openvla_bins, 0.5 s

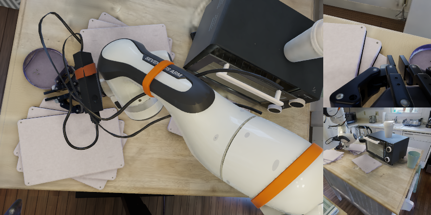R -303 -31 656, -95 21 22, -22 -98 0, 14. Camera 735, 26 -8 -96

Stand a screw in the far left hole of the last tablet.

146 124 121 137 171 127 42
